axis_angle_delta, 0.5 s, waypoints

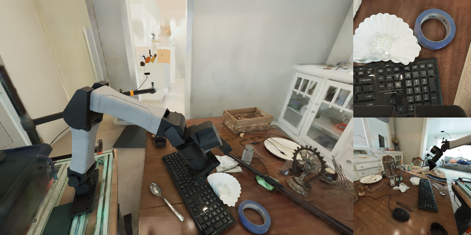R 409 -195 181, 51 -6 -86, -2 -100 6, 0. Camera 230 -485 609, 28 84 -45, 95 -32 -1

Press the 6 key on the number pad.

position: 1.1 -3.3 -6.4; rotation: 0.13 0.97 0.19 5.8
